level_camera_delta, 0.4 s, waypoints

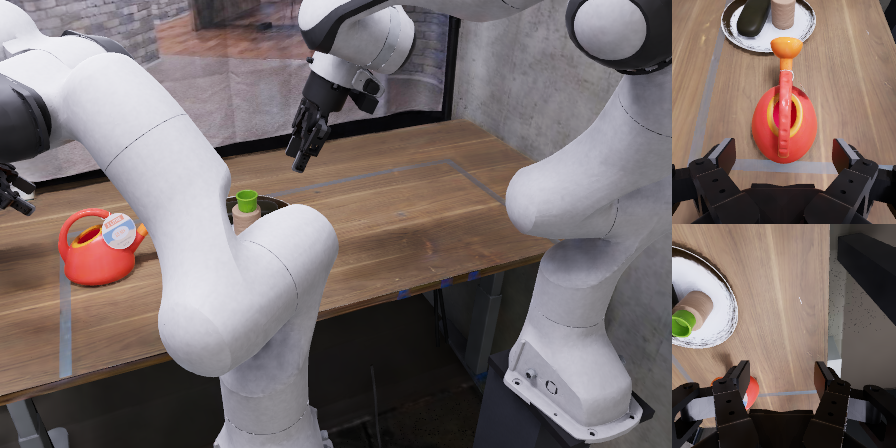R -66 472 974, -41 91 -10, 24 0 -97, 55. L -572 568 980, 60 76 24, 39 -2 -92, 81. Camera 760, 1 53 85, 100 -1 0

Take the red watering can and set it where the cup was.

done
